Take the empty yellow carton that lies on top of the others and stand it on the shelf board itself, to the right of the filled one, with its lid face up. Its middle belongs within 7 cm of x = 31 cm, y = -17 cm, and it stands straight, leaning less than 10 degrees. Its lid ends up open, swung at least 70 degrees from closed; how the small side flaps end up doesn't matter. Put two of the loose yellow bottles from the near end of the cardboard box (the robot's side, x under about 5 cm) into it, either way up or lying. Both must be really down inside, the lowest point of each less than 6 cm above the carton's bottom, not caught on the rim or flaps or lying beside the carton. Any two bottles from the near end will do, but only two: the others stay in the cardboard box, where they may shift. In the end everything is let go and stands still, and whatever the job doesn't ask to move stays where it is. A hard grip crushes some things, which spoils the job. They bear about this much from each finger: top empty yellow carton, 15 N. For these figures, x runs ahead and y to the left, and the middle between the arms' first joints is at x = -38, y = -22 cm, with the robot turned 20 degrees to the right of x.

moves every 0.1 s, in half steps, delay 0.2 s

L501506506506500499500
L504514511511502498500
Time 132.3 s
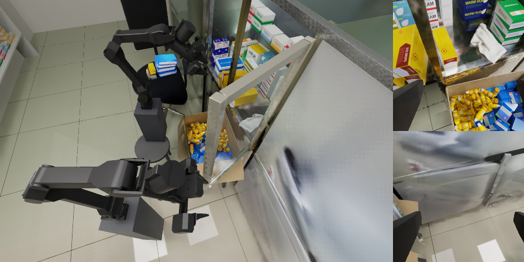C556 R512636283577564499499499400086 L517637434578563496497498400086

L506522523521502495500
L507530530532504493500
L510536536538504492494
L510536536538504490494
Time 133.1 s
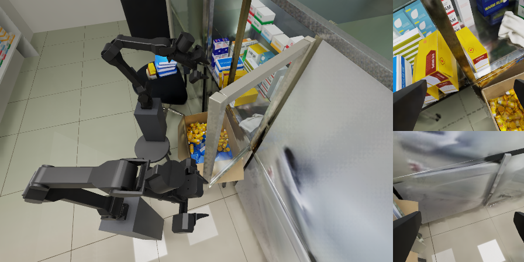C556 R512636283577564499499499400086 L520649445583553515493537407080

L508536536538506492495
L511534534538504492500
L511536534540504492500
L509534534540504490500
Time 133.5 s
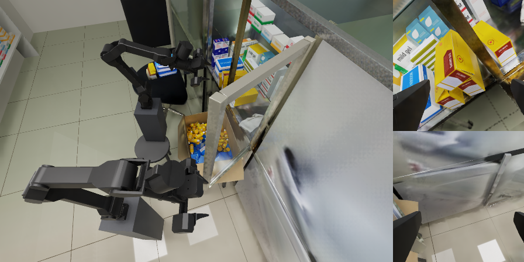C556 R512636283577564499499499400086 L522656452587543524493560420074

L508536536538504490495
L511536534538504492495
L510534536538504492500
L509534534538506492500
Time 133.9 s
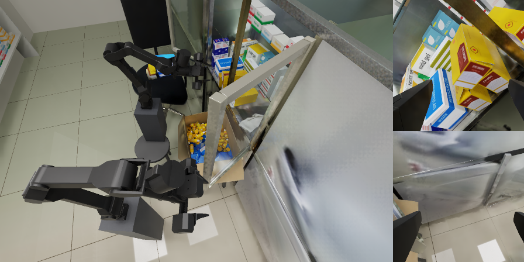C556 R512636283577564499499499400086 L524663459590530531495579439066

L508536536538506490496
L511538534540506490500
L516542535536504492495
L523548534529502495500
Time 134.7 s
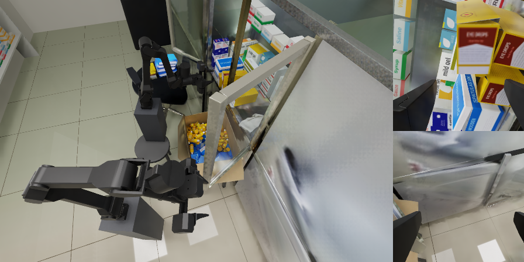C556 R512636283577564499499499400086 L530678471594508533500597475062

hold
hold
hold
L511502508
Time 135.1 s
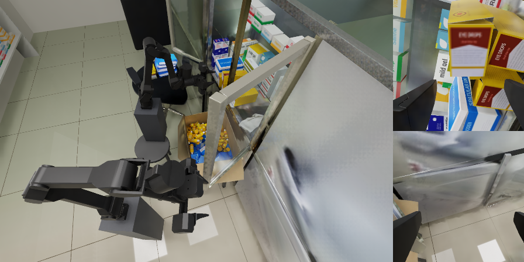C556 R512636283577564499499499400086 L531680471594509533500597475062

L521506518500500498500
L534510526501500496500
L542510529
L541506523
L536506516
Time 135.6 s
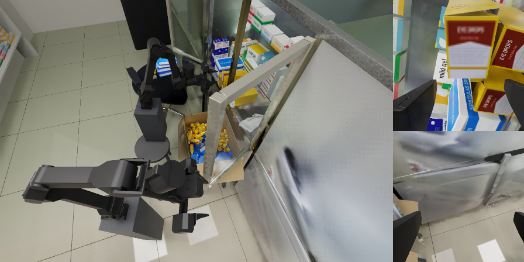C556 R512636283577564499499499400086 L538681476594507533502597475062

L531504509
L529502507
L525500506
L519500505
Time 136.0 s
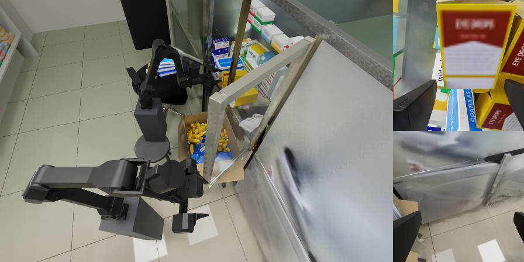C556 R512636283577564499499499400086 L544682478594507533502597475062

L510500502
hold
hold
hold
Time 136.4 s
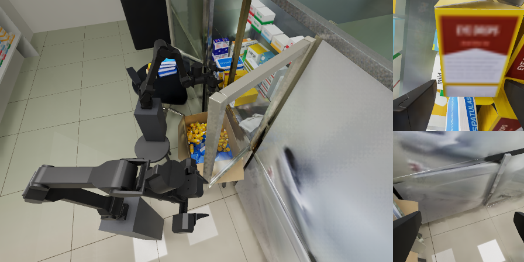C556 R512636283577564499499499400086 L547682479594507532501597475062

hold
L500500500500500498495
L500500500500500498495
L500500500500500500495
L500502500500500500495
L500500500500500500495
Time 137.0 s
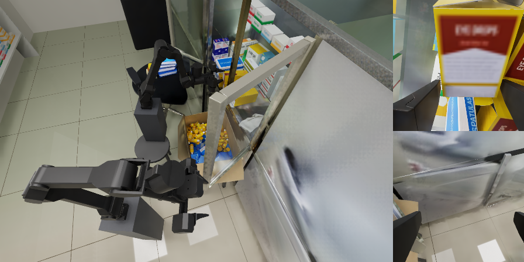C556 R512636283577564499499499400086 L547683479594507532502597474056

L500500498500500500495
L500500500500500500495
L500500500500500500495
L500500500500500500508
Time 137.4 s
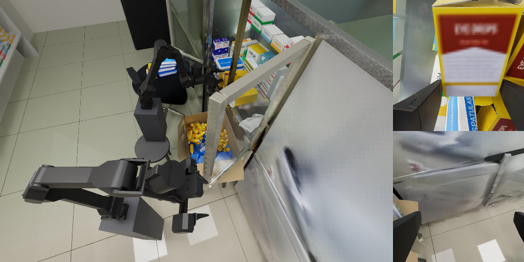C556 R512636283577564499499499400086 L547682479594507533502597475050

hold
hold
hold
L490500498
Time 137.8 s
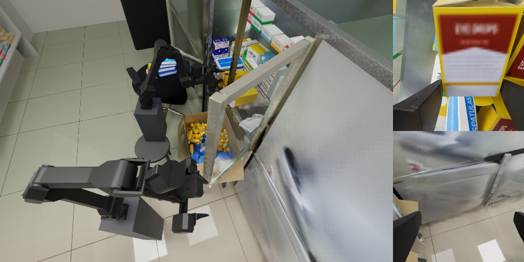C556 R512636283577564499499499400086 L547682479594507533502597475050

L478500498
L472502499
L474502500
L484500499
L494498499
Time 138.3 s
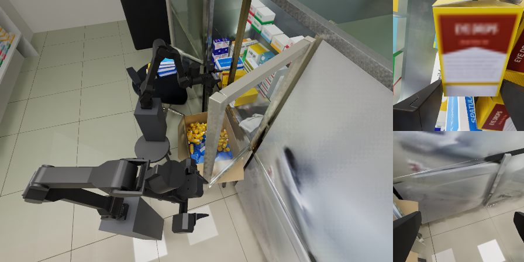C556 R512636283577564499499499400086 L542682478594507533502597474050

L500498500500500500514
L500498500500500500509
L500500500
hold
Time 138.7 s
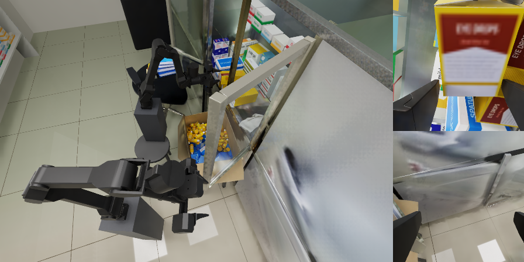C556 R512636283577564499499499400086 L541682478594507533502597474063

hold
hold
hold
hold
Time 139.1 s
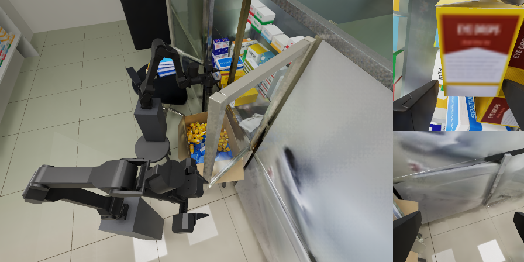C556 R512636283577564499499499400086 L541682478594507533502597474058

L506500499
L512500498
L516498499498500498500
L516500499
L508500499
hold
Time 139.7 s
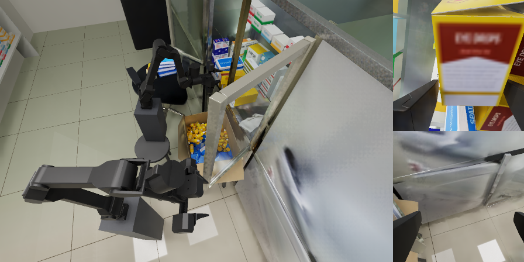C556 R512636283577564499499499400086 L544682478595506532502596474058

hold
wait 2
L500498502500502500495
L500500502500502500495
L502500500500500500495
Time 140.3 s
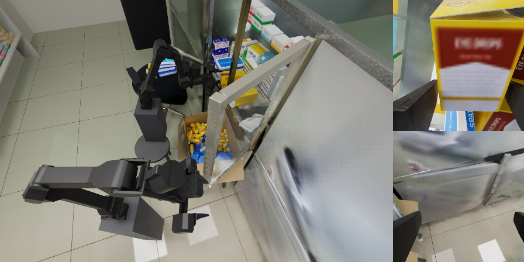C556 R512636283577564499499499400086 L544682478594507532502596474058

L500502498500500500495
L500500500500500500495
L500502502500500500495
L500500500500500500495
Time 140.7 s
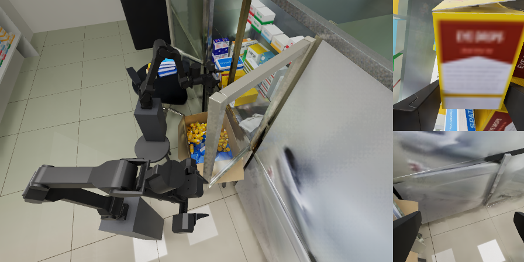C556 R512636283577564499499499400086 L544682478595506532502596474051

L500498500500500500495
L500500500500500500508
hold
hold
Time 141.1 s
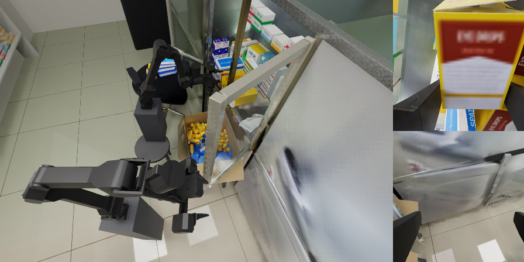C556 R512636283577564499499499400086 L544682478594506532502596474050

hold
R485502508504500501495 L492486499
R469504515506500501495 L484472497
R438510532512498502495 L458470497490498500500
R416514543516496503495 L436474495480496501500
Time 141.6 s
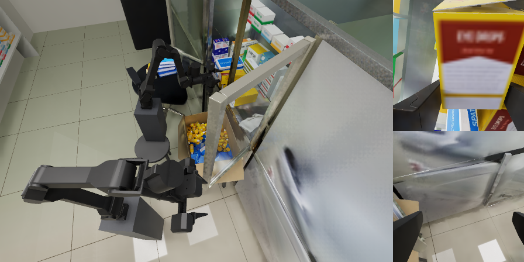C556 R509637284577564500499501400078 L543680478595506532503596474050

R416520567526492504495 L410482493467494501500
R427522587532490505495 L396488491459494501500
R445524602536486506495 L389494488455494503500
R458528609537482506495 L391494482453496502500
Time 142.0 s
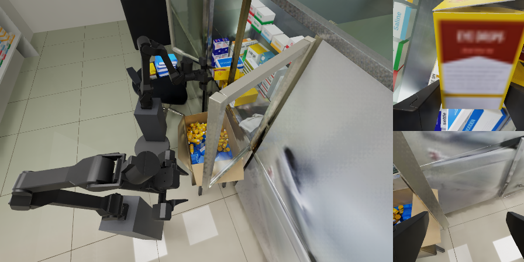C556 R493640297575565514504517401073 L526675477593513534504589455050

R473528613540484505495 L410494459453500502500
R483528615541486507495 L426496435453504502500
R501530616543490511495 L448498410453510502500
R516532612544494513495 L462500398453514500500
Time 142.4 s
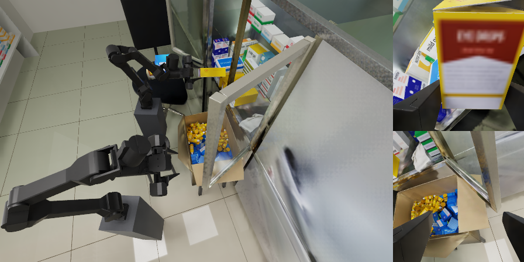C556 R487645319570560538513542410056 L508673469592525529503570429050

R533532609548498518495 L480504387455518501500
R544532603547500520495 L486508388457520501500
R550532602547500520495 L498518388463522502500
R550532604547500520495 L508524390465524500500
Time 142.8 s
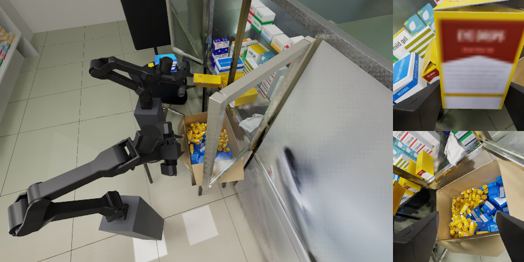C556 R492651339564554555509566426052 L503673450594532512495548413050

R550534602547500522495 L514526389467526501500
R550532602547502522495 L518526390469526501500
R551530598543500519500 L518528390469526501500
R547526593544500517500 L518528391469524501500
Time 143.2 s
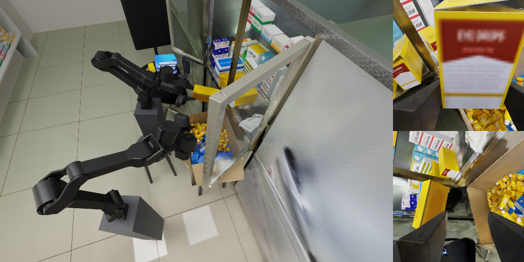C556 R503659362556540572495589455041 L505679425593533485476524406050

R535520569532500513500 L515528397471524501500
R522516548523500510500 L515524399473522502500
R510506524510500504500 L512516427480516501500
R503500509 L509512449486512500500
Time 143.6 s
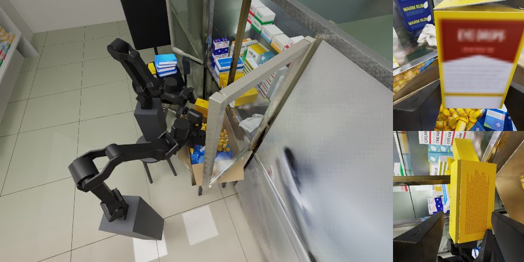C556 R511664376554528580486596476043 L508684404589528464461505408050

L504506476494506499500
L499502492
hold
hold
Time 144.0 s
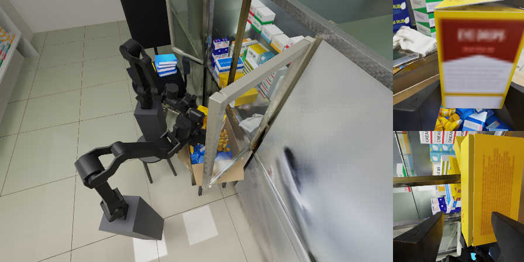C556 R511664378554527580485596478043 L509686397587526458456500410050

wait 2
R497498518
R490494539502500502500
R485488554
R486488559504500503500
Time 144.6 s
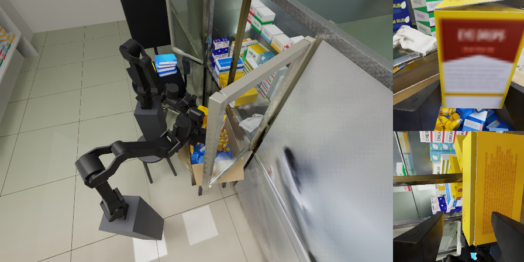C556 R510663381553527580485596478043 L509686397587526458457500410050

R497494544
R506500525
R508500513
R506498511
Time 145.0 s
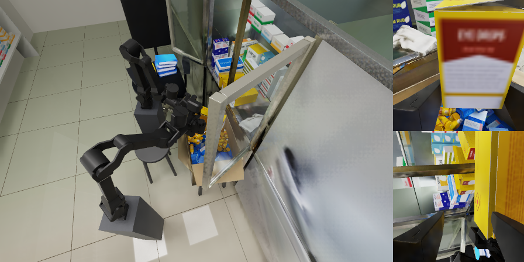C556 R509662390553526581484596479043 L509686397587526458457500410050

R503496507
R502494502
R502486502505500497500
R502480502509500493500
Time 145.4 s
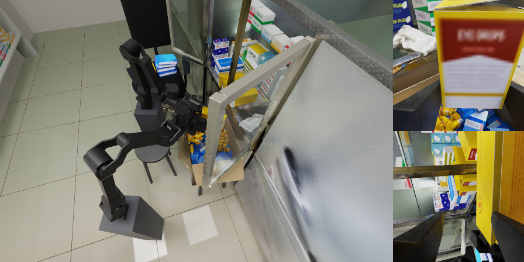C556 R510662391553527581484596479043 L509686398587526459457500410050

R503476505511500494500
R503478507511500494500
R505480509509500493500
R504480511509500493500
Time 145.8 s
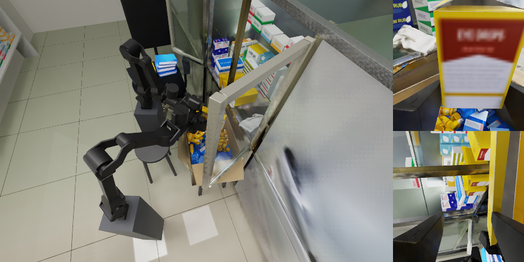C556 R510658392554519582488598485043 L509686398587526459457500410050

R509482518504500499500
R512486526
R515492533491500507500
R518498535484500510500
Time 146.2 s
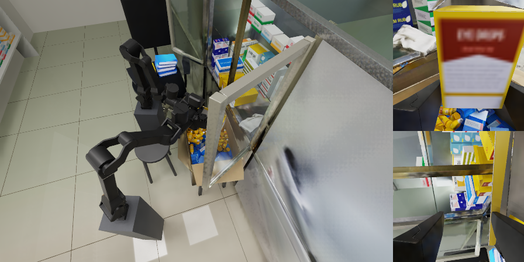C556 R512655395554515583490599489043 L509686398587526458457500410050

R518504537480500513500
R518504537477500514500
R519510534475500516500
R517512531475500516500
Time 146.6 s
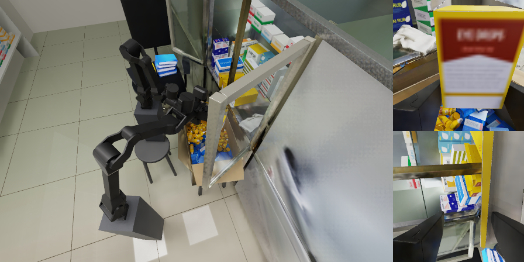C556 R515655402552528580482596478043 L509686398587526458457500410050

R514516527479500515500
R511518522482500513500
R508516515487500508500
R507510509491500507500
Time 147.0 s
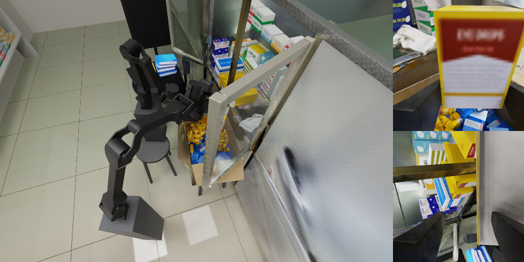C556 R518658409548548574471588462043 L509686398587526458457500410050

R503506505
hold
hold
hold
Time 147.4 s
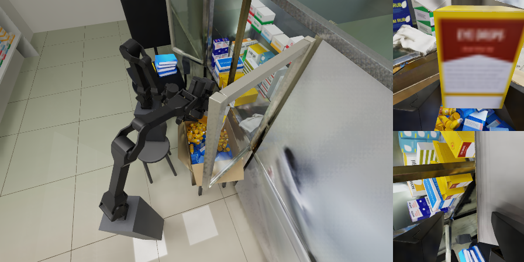C556 R519660410546552572469585458043 L509686398587526458457500410050

hold
R492492488 L511502506500494500500
R486484477 L522502512500490500500
R471466455 L542504527500478500500
R460454437 L557508538498470500500
R453458419496498497500 L567510546500464498500
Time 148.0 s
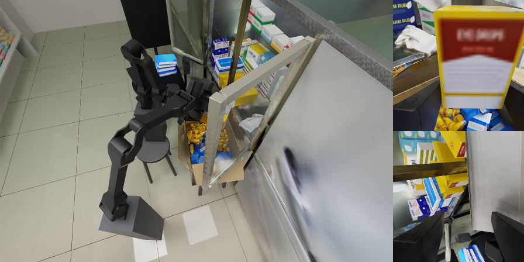C556 R516657405547552571469585458043 L513686400590526464463500407050

R450466411492494497500 L571510548500462498500
R451492405485490495500 L573510547500462500500
R454510401481490495500 L573512549498462500500
R456524401479488492500 L584516546500464498500
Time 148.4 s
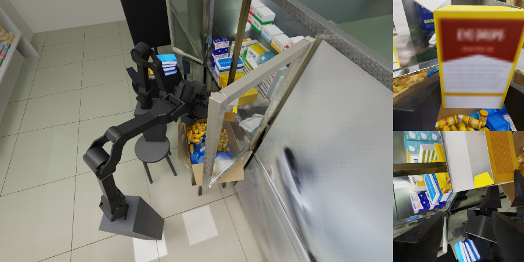C556 R506650388545555571472584453043 L527688409596525489488501401050

R456526401479486492500 L590524543500466498500
R456526401479486492500 L594526534500474498500
R456526399477486492500 L593532528500480500500
R459526406479488492500 L586530520500486500500
